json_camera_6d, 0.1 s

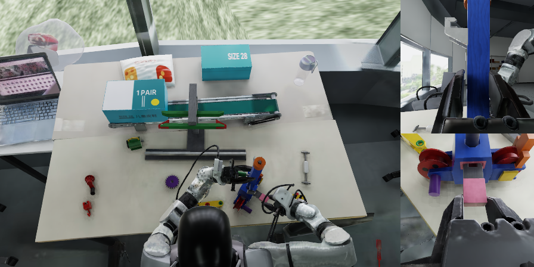R 235 238 1002, -60 -8 79, 59 -72 37, 24. L 162 127 883, 84 -12 -53, -15 89 -44, 24. Camera 1063, -2 -45 -90
{"right": {"position": [0.235, 0.238, 1.002], "rotation": [-0.539, -0.689, -0.485, 0.587, -0.720, 0.370], "gripper": 0.024}, "left": {"position": [0.162, 0.127, 0.883], "rotation": [-0.521, -0.446, -0.728, -0.149, 0.887, -0.436], "gripper": 0.024}}

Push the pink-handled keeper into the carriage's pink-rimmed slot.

{"right": {"position": [0.236, 0.239, 1.002], "rotation": [-0.543, -0.690, -0.478, 0.587, -0.719, 0.372], "gripper": 0.000}, "left": {"position": [0.163, 0.128, 0.887], "rotation": [-0.516, -0.446, -0.731, -0.142, 0.886, -0.441], "gripper": 0.000}}
